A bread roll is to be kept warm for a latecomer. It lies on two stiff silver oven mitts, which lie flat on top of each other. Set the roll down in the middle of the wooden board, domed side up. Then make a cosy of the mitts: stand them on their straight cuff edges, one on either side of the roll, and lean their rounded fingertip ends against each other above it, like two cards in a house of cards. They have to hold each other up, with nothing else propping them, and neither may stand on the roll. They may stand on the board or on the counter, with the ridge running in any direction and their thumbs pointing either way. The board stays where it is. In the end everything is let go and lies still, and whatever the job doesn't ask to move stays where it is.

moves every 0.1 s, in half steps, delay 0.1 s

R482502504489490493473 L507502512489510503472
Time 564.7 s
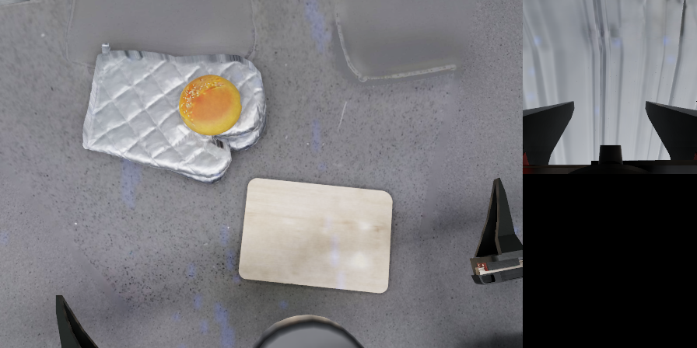C580 R567615272481503598402504481083 L441615237474509596404503473084

R464504509481478487473 L514504524478522505472
R449498513479470484486 L520490532478532506484
R446496517479468484500 L521480539481534507500
R442500522481466485500 L519488544483536508500
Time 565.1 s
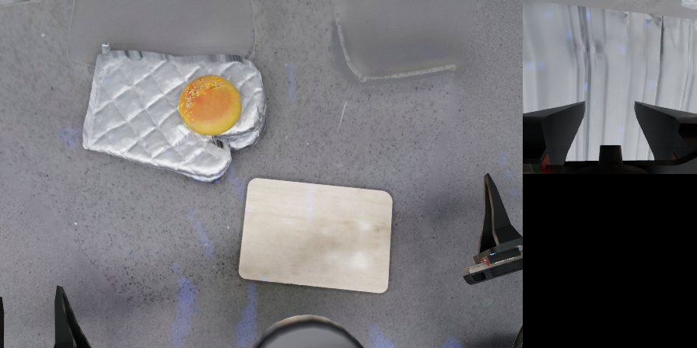C580 R560617274468521592406509466057 L443619242488527596401499488057

R440506523483464487500 L516492548485538509500
R435512528487462488500 L514496549490540508500
R430514531490460489500 L515498554492542508500
R430516531495460488500 L515502554495542509500
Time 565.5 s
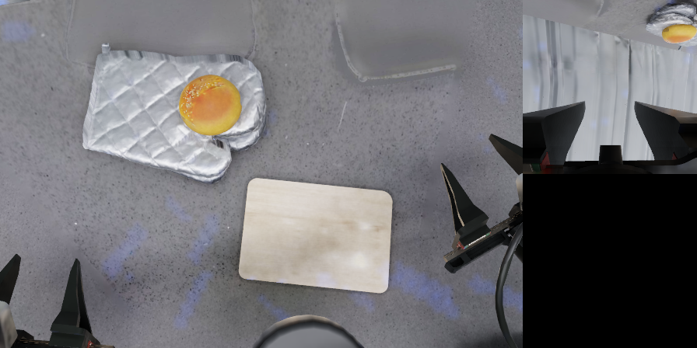C580 R549621280451536579418510444057 L446622251510539591401498512057

R430516531497460489500 L512504555497542510500
R451508522500472494500 L509498537502528509500
R451512520499472496500 L509502537502528509500
R441518526498468493500 L512508549500534508500
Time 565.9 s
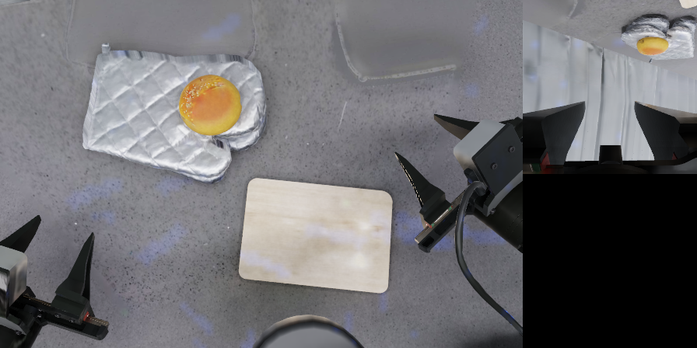C580 R540625284439542568430512430057 L448625258526543586405496530057

R451516520497472495500 L510506540500528506500
R451518520497472495500 L513510539500530506500
R443526526494468492500 L513518545496534507500
R454522519495472495500 L511514536497528505500
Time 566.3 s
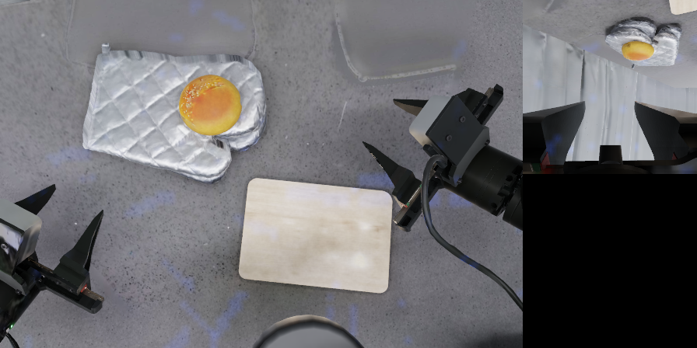C580 R529630290430548552446512417057 L449629267541547578413494549057

R454528517493472494500 L512518534497528503500
R445536521492468492500 L511524544495534503500
R455532515491472494500 L509520536495528503500
R455534513491472494500 L513520530493528502500
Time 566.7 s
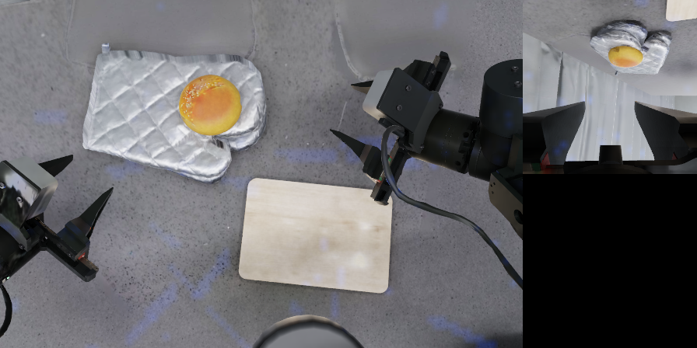C580 R521635294425553540459511409057 L450633273551551569422494562057

R447540519489468493500 L513526537493532502500
R453536512491472494500 L513524530494528500500
R454538509491472494500 L513526528494528500500
R444542514491468494500 L514526535494532500500
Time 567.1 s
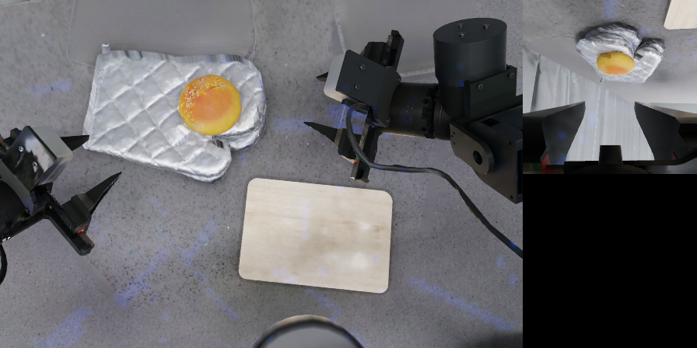C580 R512641300422558523477509403057 L452638281561556556435496576057

R449542511491470495500 L513526530494530500500
R452544510491470495500 L516528527494530500500
R446544515491470495500 L518530534494530500500
R447546511491470494500 L517530529494528498500
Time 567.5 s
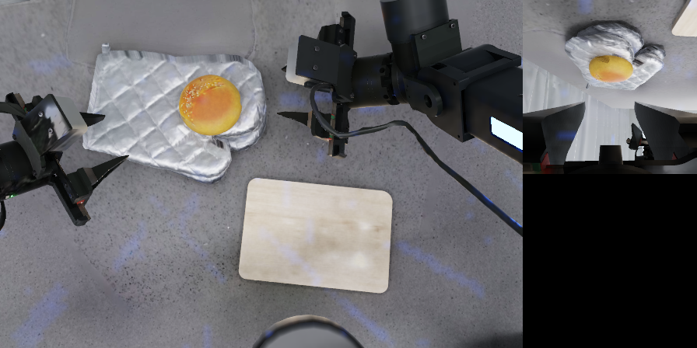C580 R504648305421561510493507400057 L453643287568559543448497585057

R448548507489470495500 L517534531494530500500
R451548506489470495500 L516534533496528501500
R456546501489472495500 L518534527496526501500
R470534494490480497500 L512524516496518501500
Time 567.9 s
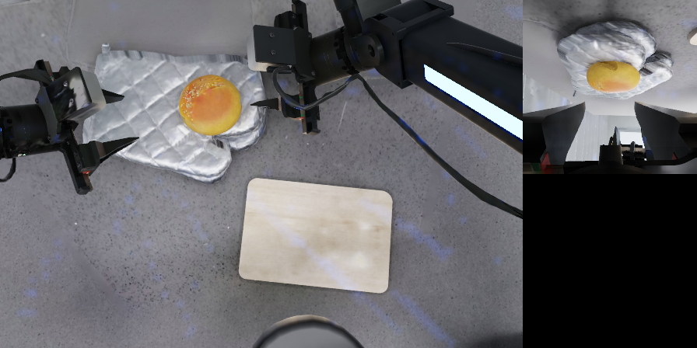C580 R494655310424564494510504401057 L456650295573561530464498593057

R487520488492490500500 L509524513496516501500
R495512488491496502500 L509524515496514501500
R495508488493496502500 L511526511496514501500
R497508489493496502500 L511522507494512500500
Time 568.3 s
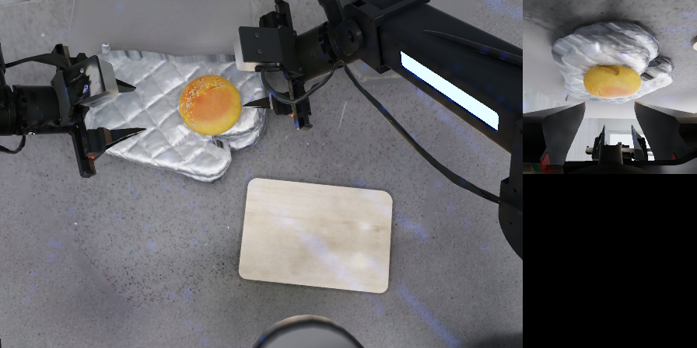C580 R491658310425565489516502401057 L457653299574563522473498596057

R497510489494498500500 L509518506496510499500
R496510491494498500500 L507518504496508499500
R498508493 L507518504496508499500
R498504493 L507516506496508499500
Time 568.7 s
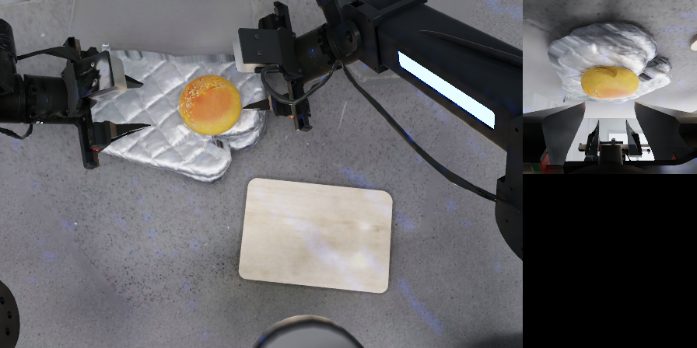C580 R491659309425565487517500401057 L458656301574565518479498598057

L507516504496508499500
L506514500494506498500
L503510495494502498500
L504506493
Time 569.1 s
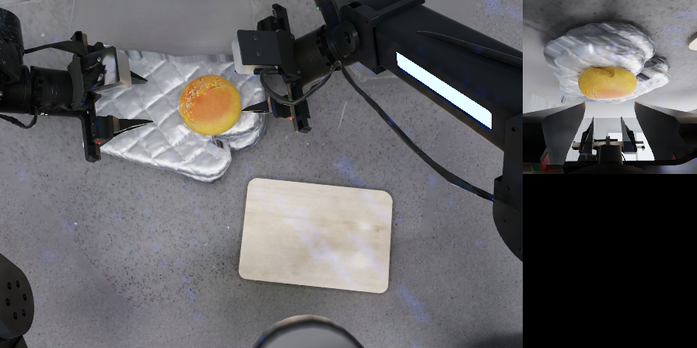C580 R491659308425565486517499402057 L459658302574565515482498598057

L503506495
hold
hold
hold
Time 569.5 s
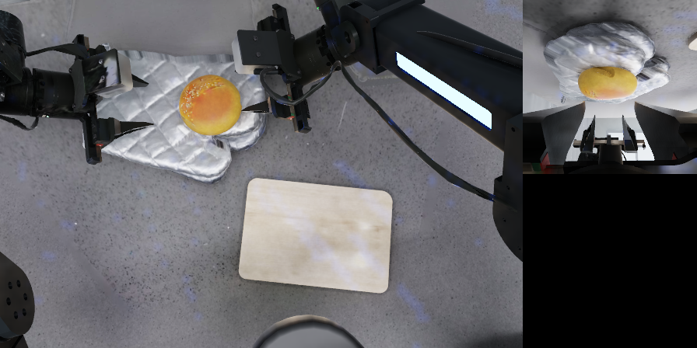C580 R491659308425565486517499402057 L459658302574565514482499598057

hold
hold
hold
hold
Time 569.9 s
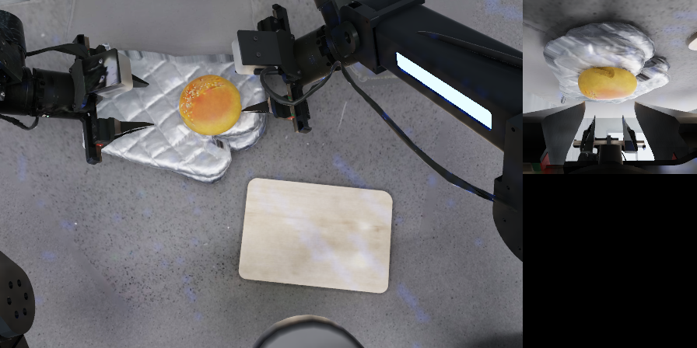C580 R491659308425565486517499402057 L459659302574565514482500598057

hold
hold
R508524502 L522520504
R515548504 L542538507
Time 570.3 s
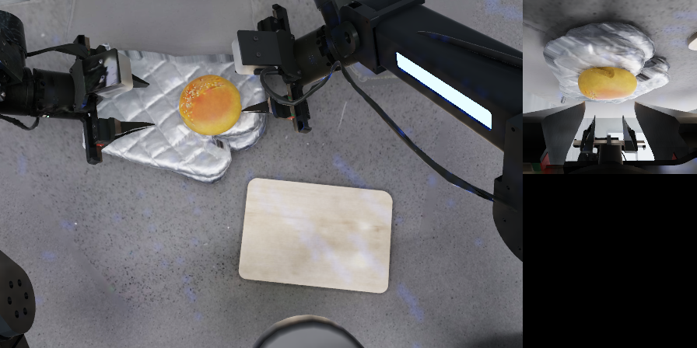C580 R491660308425564486518499402057 L459660302575565514482501598057

R515556506 L539546510
R507546506 L526542511
R497528503 L509536506
R495520503 L499528504
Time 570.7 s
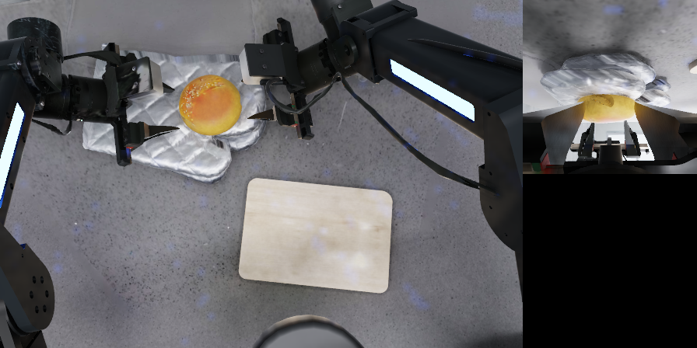C580 R493669308425565486517499402057 L466667303575565513483501599057

R494510500 L503516505
R492504500 L505508503
R487500501 L510504503
R485500500 L514502504
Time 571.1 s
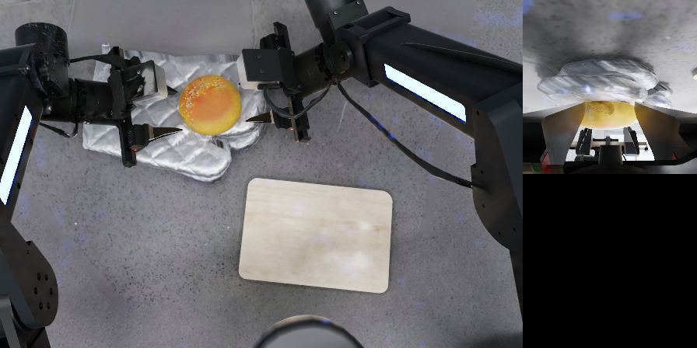C580 R491670308425564486518500402057 L467670303575565513482501598057

R485500500 L515500504
R485502502 L515498506
R483502502 L515496506
R480500499 L519496507
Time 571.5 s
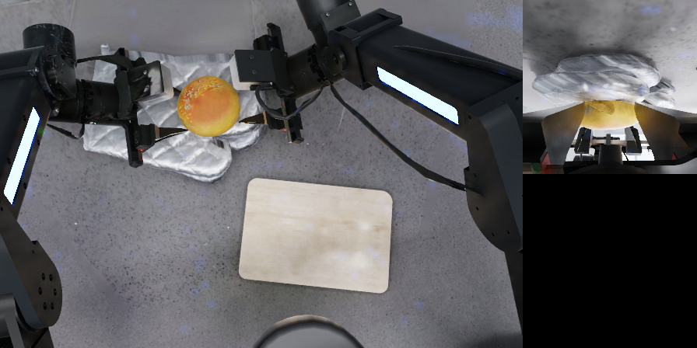C580 R489671308425565486517499402057 L469670303575565513481502598057

R482498497 L517496507
R486498496 L514494504
R490492497 L510488503
R492484498 L510480503
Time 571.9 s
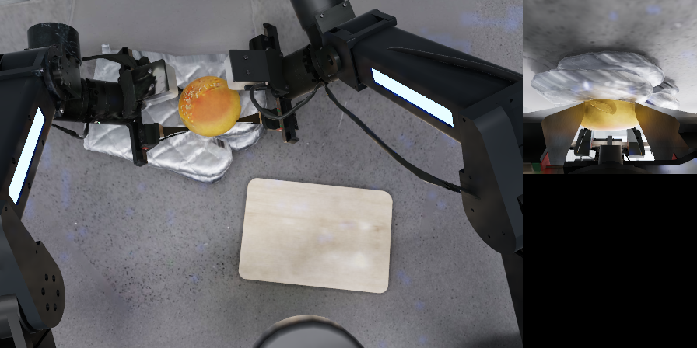C580 R488671308425565487517499401057 L470671304575565514481502598057

R490476497 L508472502
R492466498 L508464502
R490460499 L508460502
R490456499 L507458504
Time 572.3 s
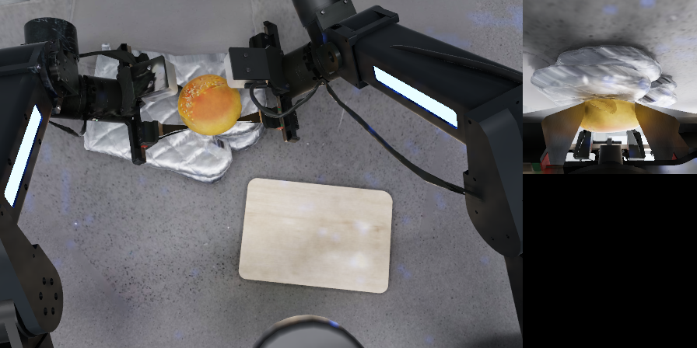C580 R488667308426565486517499401057 L470666304574565514481501598057

R492468500 L507470504
R492480498 L506482502
R492488498 L508490502
R492490498 L508490502
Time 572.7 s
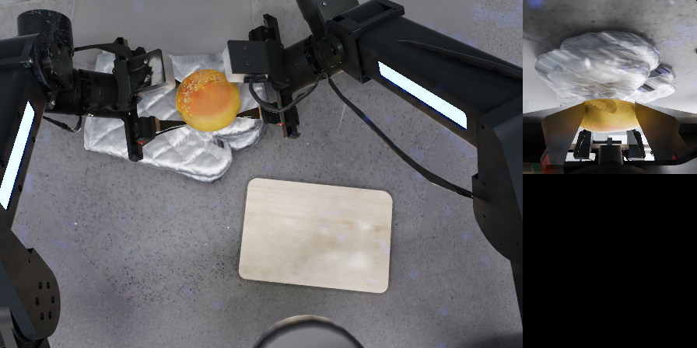C580 R488665308426565486517499401057 L470664304574565514481501598057

R492490498 L508490502
R492490498 L508490502
R492490498 L506494502
R492494498 L506496502
R494496498 L506498500
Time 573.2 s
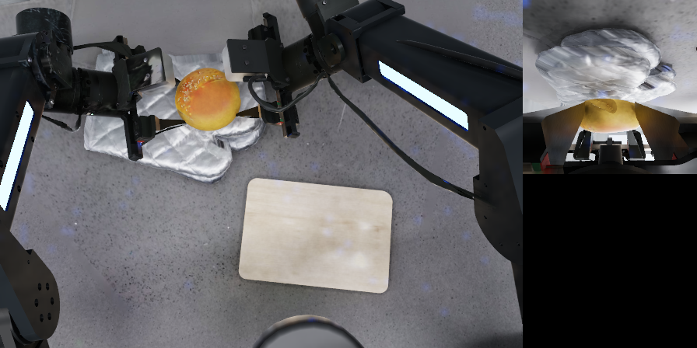C580 R488664308425565487517499401057 L470663304574565514481501598057

R494496498 L506498500
R494496498 L504498501
R494496498 L504498501
R496496499 L504498501
R496496499 L504498501
R496498499 L504498499
R496498499
R497498497
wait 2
R507496489 L511498490
R516494479 L520496480
